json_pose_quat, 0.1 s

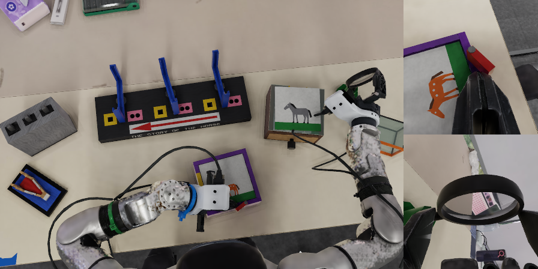R 399 -389 106, 93 -29 -22, 8 -41 91, 79. L 160 -60 74, -13 -81 -58, -99 16 -1, 0. Camera 70 17 958, 28 -3 -96, -11 -99 0
{"right": {"position": [0.399, -0.389, 0.106], "rotation": [0.424, 0.705, 0.336, 0.459], "gripper": 0.079}, "left": {"position": [0.160, -0.060, 0.074], "rotation": [0.349, 0.574, -0.678, 0.300], "gripper": 0.000}}

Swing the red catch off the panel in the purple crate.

{"right": {"position": [0.399, -0.390, 0.106], "rotation": [0.424, 0.705, 0.336, 0.458], "gripper": 0.081}, "left": {"position": [0.160, -0.058, 0.075], "rotation": [0.352, 0.574, -0.678, 0.296]}}
